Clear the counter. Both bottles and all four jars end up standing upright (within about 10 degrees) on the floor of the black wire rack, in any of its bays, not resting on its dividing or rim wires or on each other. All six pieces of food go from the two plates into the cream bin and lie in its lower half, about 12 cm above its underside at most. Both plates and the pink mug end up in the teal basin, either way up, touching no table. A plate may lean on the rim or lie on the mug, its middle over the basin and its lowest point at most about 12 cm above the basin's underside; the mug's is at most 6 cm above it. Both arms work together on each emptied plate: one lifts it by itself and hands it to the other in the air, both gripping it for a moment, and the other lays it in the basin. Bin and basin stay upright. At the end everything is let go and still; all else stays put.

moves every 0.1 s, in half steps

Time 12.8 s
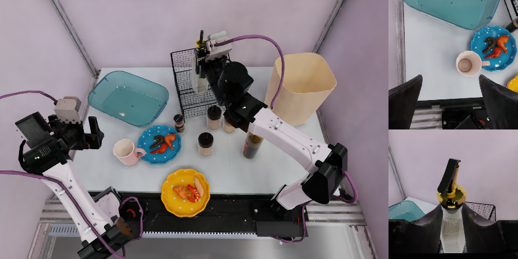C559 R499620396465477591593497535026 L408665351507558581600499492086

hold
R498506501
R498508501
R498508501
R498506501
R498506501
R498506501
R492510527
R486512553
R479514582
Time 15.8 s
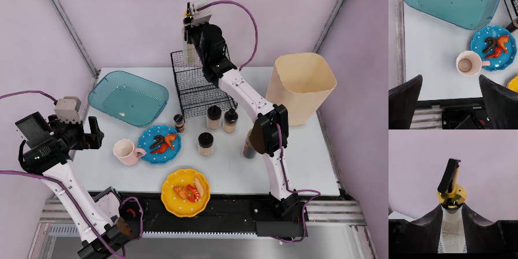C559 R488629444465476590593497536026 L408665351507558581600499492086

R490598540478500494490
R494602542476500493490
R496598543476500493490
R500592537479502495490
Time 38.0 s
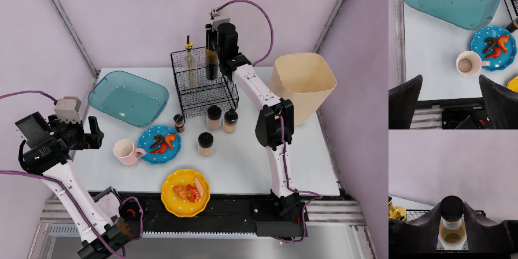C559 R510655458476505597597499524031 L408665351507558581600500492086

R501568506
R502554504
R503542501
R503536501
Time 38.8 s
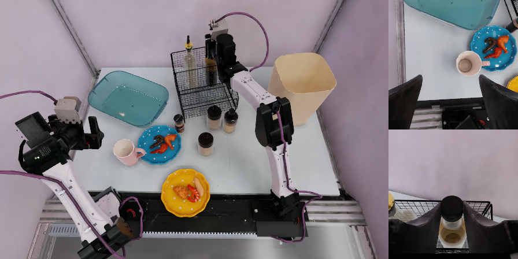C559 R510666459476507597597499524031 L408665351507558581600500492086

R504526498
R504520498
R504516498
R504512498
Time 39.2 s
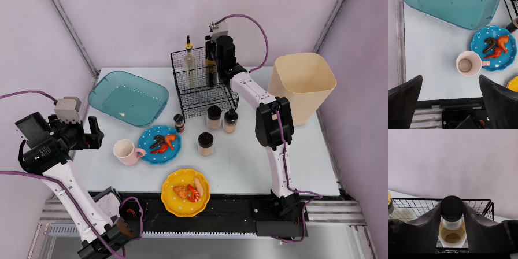C559 R510667459476506597597499524031 L408665351507558581600500492086

R504514498
R504514498
R503512496
R503512496
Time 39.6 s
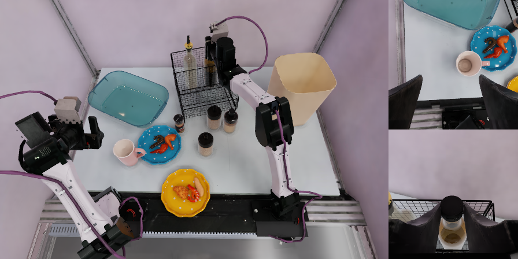C559 R510667459476504597597499524031 L408665351507558581600500492086

R503512496
R503512496495500498490
R503512496495500498490
R503512496495500498490
R503512496495500498490
R502512495495500498490
R502512495495500498490
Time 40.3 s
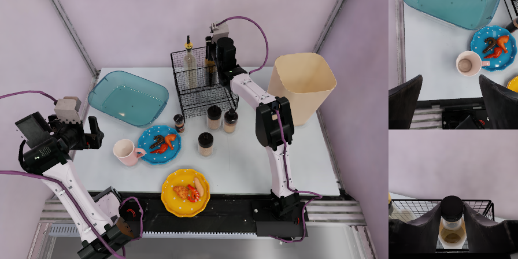C559 R510667459477504597597500523031 L408665351507558581600500492086

R501512497495500498490
R499512498
R499510498
R499510498
R499510498
R500510500
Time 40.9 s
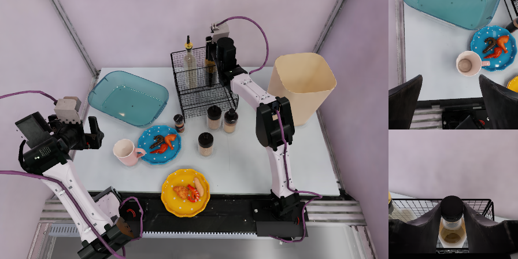C559 R510667458477504597597500523031 L408665351507558581600500492086

R500510500
R500510500
R500510500
R498510501
R498510501
R500508500
R498508501496500497530
R498508501498500496530
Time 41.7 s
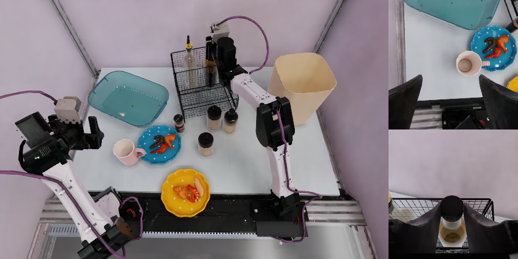C559 R510668458477507597597500523044 L408665351507558581600500492086

R498508501498500496528
R497488504505500502500
R497478506511500503500
R497478506511500503500
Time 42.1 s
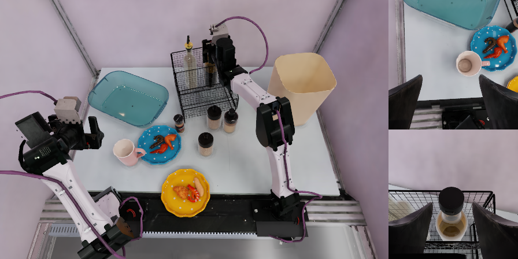C559 R510671458477511597597499523060 L408665351507558581600500492086

R497478506511500503500
R504458482509500504500
R509442458508500502500
R514434430503500501485
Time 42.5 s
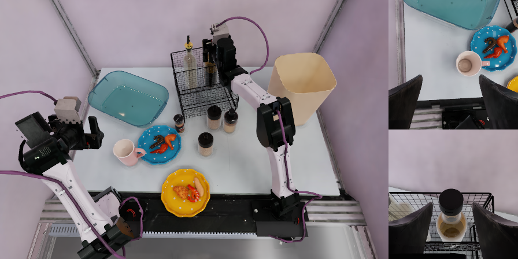C559 R511669456477509597597500523058 L408665351507558581600500492086

R520418411503500501485
R507432400501498502489
R493468396495498498500
R482516398486496496500
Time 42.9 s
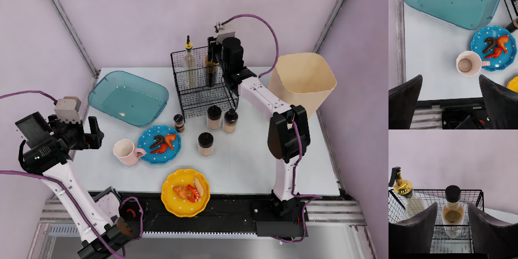C559 R513657443476505597597500524045 L408665351507558581600500492086

R477546405481496495500
R483556407479498495500
R487548407482500496500
R490538403483500498500
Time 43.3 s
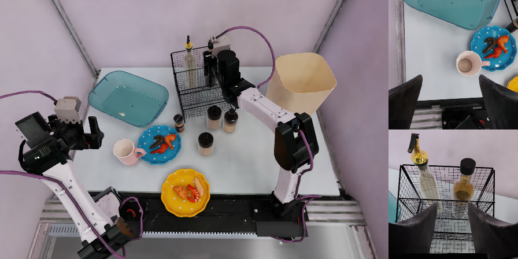C559 R509663431474513596596499527045 L408665351507558581600500492086

R491532400486500499500
R493532401486498499500
R493538401486498499500
R494542403484498500500
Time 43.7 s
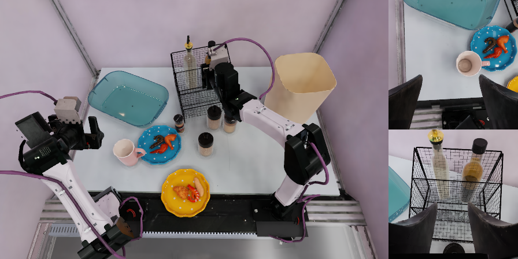C559 R506666416471517594596499529045 L408665351507558581600500492086

R492546404484500500500
R495548404484500500500
R495548404485500497500
R500550404485498497500
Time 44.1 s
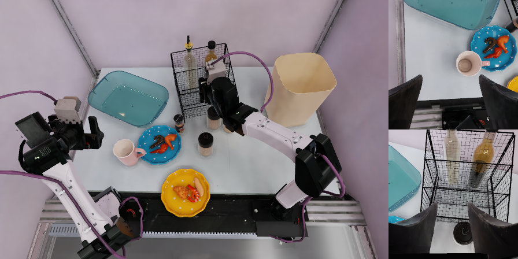C559 R503669402468520593595501532045 L408665351507558581600500492086

R500548404485498497500
R502552405485500497500
R502554405485500497500
R506560408485500497500
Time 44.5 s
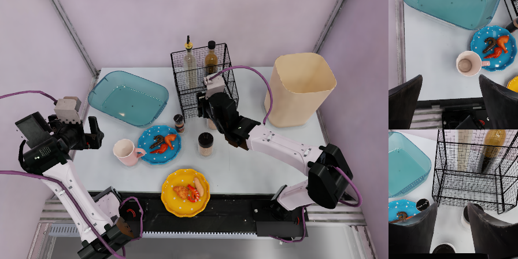C559 R501673388465523591593502536045 L408665351507558581600500492086

R510564410484500495500
R515568412485500494500
R516570413484500493500
R519560439487502493500
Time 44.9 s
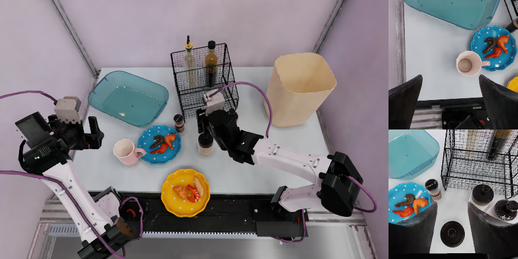C559 R501678376462526588592503539045 L408665351507558581600500492086

R520560450488502491500
R522560458490504490500
R522566453489502488500
R522556461490502490500
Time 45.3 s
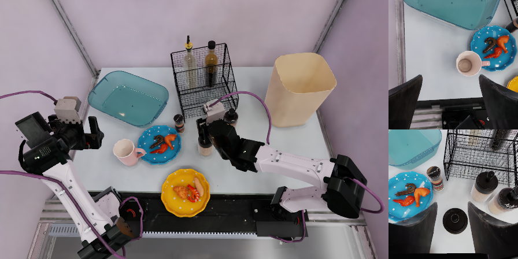C559 R501684369461530587591502541045 L408665351507558581600500492086

R524548469492502490500
R524546473492504490500
R522548474492502490500
R519546476492502490500
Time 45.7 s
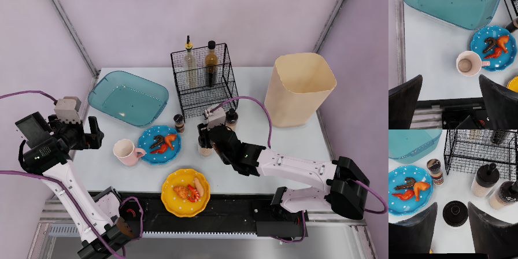C559 R503687366461531586591502541045 L408665351507558581600500492086

R521546479492502490500
R520542478492502490500
R520542478492502490500
R519540480493504492500
